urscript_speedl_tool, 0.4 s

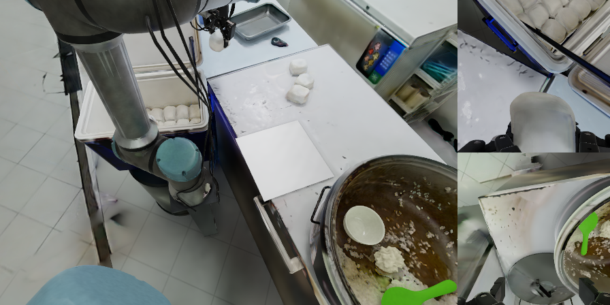R 397 325 -284, 47 88 10, -24 2 97, 88. L -36 566 815, 0 100 0, -80 0 60, 59. Camera 1009, 0 88 48, 100 0 0

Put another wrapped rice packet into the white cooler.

speedl(in_tool([0.000, 0.000, 0.000, 0.00, 0.00, 0.00]), a=5) # right
rq_move(0) # right
speedl(in_tool([0.303, 0.045, -0.027, 0.01, 0.01, -0.69]), a=5) # left
rq_move(200) # left
